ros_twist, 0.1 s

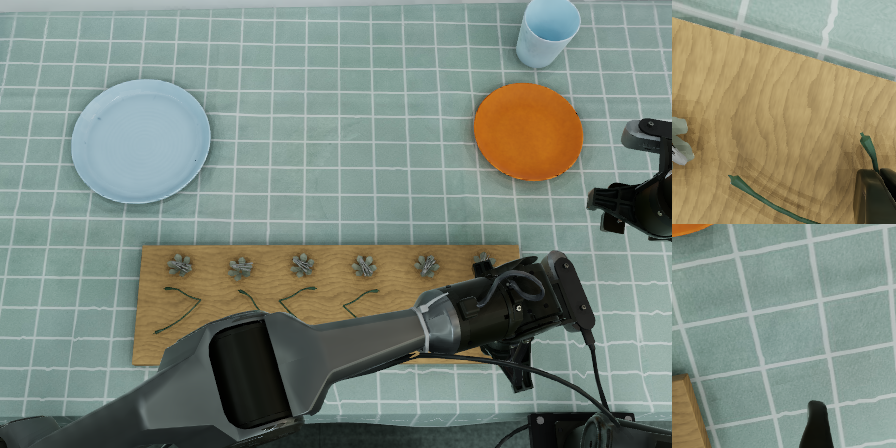R 253 -357 101, 12 -3 -99, -23 -97 0, 49. L 142 -202 35, 3 -14 -99, -98 -22 0, 1. Camera -2 10 847, 34 -3 -94, -3 -100 2

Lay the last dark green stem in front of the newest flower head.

right_twist: {linear: {x: 0.000, y: 0.000, z: 0.000}, angular: {x: 0.00, y: 0.00, z: 0.00}}
right_gripper: {position: 0.050}
left_twist: {linear: {x: -0.005, y: -0.002, z: -0.006}, angular: {x: 0.00, y: 0.00, z: 0.00}}
left_gripper: {position: 0.000}
